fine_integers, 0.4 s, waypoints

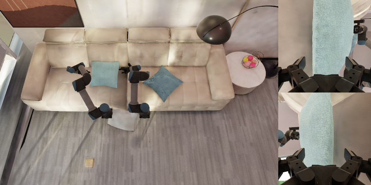R 625 85 494, 2 93 -36, 1 -36 -93, 85. L 572 536 511, -1 -89 -45, -2 -45 89, 85. Camera -914 -184 2895, 44 0 -90, 0 -100 0
62542,8502,49362,-19373,82,-244,8460,57209,53600,51077,20385,-317,21,8496

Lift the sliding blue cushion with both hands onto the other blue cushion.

62764,14694,48233,-19479,25,-197,8500,57247,48133,48905,20303,-278,139,8492
